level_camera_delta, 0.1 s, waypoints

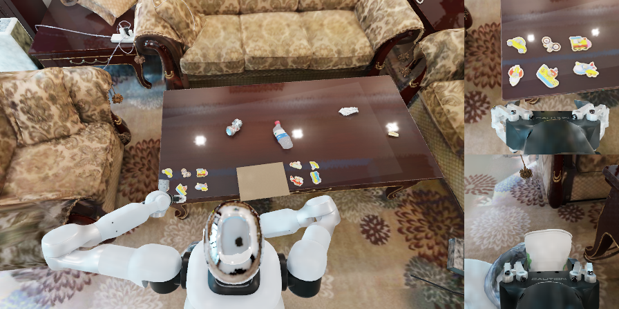R -132 1457 318, -69 72 3, 5 1 100, 67. L -311 1312 496, 1 91 41, 100 1 -2, 101. Camera 1929, -1 87 50, 100 1 0

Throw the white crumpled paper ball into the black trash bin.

R472548471500485503460 L500498513502498500501
